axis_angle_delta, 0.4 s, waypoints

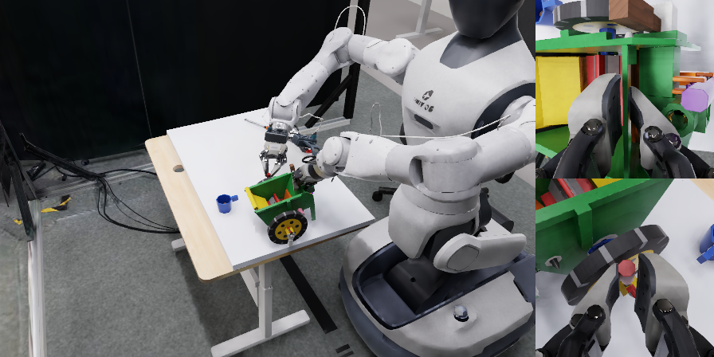R 433 -274 120, 55 66 -51, 78 -63 2, 11. L 390 -173 147, 25 -59 -77, -93 8 -36, 4. Camera 880 695 971, -32 -71 -63, -91 41 0

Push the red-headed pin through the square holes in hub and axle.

right position: 0.0 0.0 -0.2; rotation: -0.49 -0.85 0.18 0.1; gripper: 0.0
left position: 0.0 0.0 0.0; rotation: 0.25 -0.44 0.86 0.1; gripper: 0.0
